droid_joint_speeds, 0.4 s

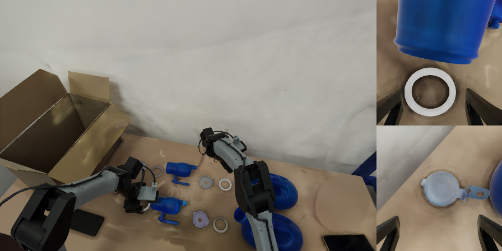R joints 19 137 114 -63 41 83, 487 -260 68, 26 -60 -75, -91 -41 2, 86. L joints -22 107 64 -41 14 66, 301 144 24, 0 -26 -97, -100 -2 0, 69. Camera -42 -52 864, 69 0 -73, 0 -100 0

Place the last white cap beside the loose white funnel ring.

[0.00, -0.01, -0.01, 0.01, -0.01, -0.02, 0.11, 0.00, 0.00, 0.00, 0.00, 0.00, 0.00, 0.30]
